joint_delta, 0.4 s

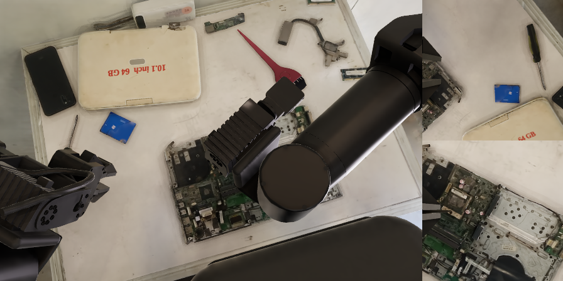R joints 101 -158 -78 -138 -166 -87 -80, 295 -26 105, 5 -1 -100, -86 -51 -4, 4. L joints -52 80 -59 -155 170 -32 77, 301 194 188, 19 -19 -96, 73 -63 27, 22. Camera 167 47 755, 26 -7 -96, -25 -97 0

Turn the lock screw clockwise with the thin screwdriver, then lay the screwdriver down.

R472499485485490489476496 L500500500500500500500501
